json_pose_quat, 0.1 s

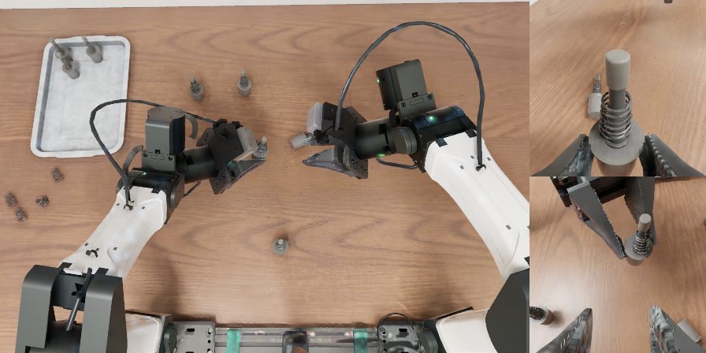R 306 -23 194, 5 81 -59, 100 -8 -3, 36. L 325 75 142, 35 -81 -46, -93 -37 -6, 26. Camera 28 39 888, 32 2 -95, 0 -100 -2
{"right": {"position": [0.306, -0.023, 0.194], "rotation": [0.315, -0.659, -0.600, -0.326], "gripper": 0.036}, "left": {"position": [0.325, 0.075, 0.142], "rotation": [0.271, 0.699, -0.492, 0.443], "gripper": 0.026}}

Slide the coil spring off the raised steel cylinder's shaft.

{"right": {"position": [0.316, 0.016, 0.194], "rotation": [0.319, -0.653, -0.604, -0.325]}, "left": {"position": [0.302, 0.078, 0.151], "rotation": [0.377, 0.639, -0.473, 0.475], "gripper": 0.000}}
